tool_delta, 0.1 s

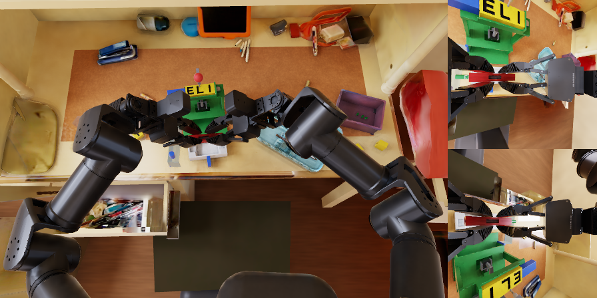R -34 853 336, -75 65 -7, -10 0 100, 19. L -76 851 332, 60 80 5, 9 0 -100, 19. Camera 974, 0 94 33, 100 0 0

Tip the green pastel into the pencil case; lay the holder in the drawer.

R500500500500500500481 L500500500500500500481
